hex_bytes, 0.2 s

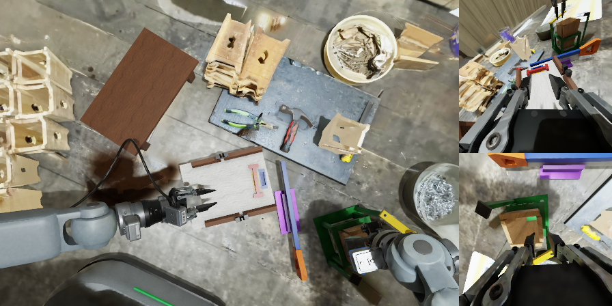R 375 782 -153, 17 99 -2, -23 6 97, 26. L -46 764 -51, 88 44 19, 6 28 -96, 35. Camera 1003, 0 100 9, 100 0 0

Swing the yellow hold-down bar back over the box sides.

6BF7A27E97B1884ACDBC0800800800800800800A4C
